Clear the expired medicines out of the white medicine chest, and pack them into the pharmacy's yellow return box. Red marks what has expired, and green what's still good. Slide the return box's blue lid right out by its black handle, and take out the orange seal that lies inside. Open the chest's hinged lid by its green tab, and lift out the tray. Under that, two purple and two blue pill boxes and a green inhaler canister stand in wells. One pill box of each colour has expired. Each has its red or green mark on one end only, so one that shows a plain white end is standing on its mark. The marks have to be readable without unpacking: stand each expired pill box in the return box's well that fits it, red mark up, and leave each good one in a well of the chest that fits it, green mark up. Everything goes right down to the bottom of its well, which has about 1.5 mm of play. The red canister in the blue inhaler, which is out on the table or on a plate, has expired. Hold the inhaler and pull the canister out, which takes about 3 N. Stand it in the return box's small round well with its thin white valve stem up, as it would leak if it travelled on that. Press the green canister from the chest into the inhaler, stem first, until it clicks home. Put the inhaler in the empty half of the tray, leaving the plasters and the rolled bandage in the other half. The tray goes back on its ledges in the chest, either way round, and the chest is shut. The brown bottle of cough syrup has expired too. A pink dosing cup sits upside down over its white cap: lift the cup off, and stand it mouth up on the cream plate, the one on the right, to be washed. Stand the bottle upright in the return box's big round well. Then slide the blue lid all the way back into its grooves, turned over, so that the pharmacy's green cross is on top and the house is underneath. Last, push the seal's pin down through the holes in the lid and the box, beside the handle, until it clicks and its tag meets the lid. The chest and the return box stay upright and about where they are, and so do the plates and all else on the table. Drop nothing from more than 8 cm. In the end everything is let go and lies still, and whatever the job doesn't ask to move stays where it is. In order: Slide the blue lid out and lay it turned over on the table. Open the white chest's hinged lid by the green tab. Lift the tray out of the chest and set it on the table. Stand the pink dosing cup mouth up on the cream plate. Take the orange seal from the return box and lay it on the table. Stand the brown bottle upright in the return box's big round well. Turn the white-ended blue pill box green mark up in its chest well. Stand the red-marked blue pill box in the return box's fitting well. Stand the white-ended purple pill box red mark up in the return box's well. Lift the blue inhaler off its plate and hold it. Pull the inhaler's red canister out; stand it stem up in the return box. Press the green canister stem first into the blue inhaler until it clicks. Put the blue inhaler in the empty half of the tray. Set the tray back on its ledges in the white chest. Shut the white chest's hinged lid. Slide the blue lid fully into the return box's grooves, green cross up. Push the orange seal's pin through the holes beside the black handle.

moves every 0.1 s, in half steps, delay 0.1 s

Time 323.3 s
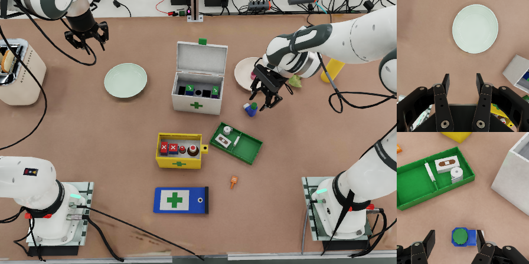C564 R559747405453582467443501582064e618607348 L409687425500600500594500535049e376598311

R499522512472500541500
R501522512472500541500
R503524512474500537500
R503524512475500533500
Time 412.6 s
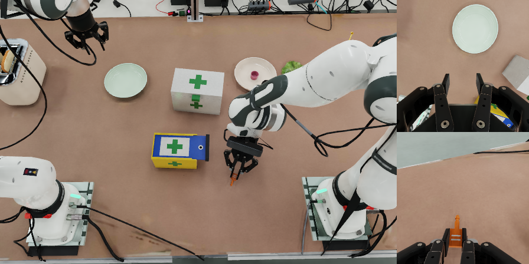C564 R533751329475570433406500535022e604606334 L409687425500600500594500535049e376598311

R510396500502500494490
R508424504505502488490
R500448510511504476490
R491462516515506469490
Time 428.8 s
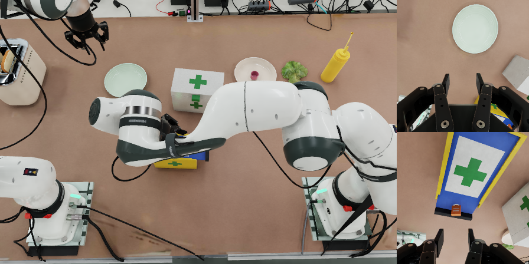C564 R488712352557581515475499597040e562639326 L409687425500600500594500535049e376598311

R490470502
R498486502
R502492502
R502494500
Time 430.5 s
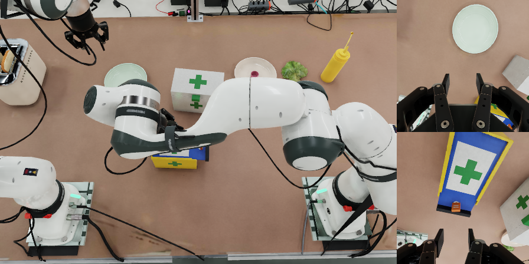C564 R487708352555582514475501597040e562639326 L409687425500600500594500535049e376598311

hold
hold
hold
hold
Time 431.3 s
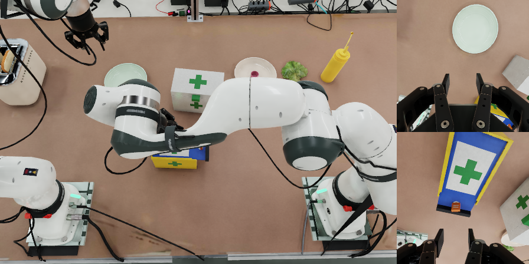C564 R487708352555582514475501597040e562639326 L409687425500600500594500535049e376598311

hold
hold
hold
hold
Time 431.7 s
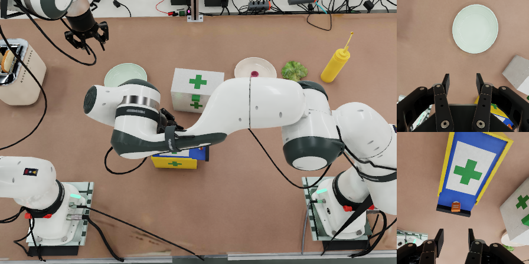C564 R487708352555582514475501597040e562639326 L409687425500600500594500535049e376598311

done
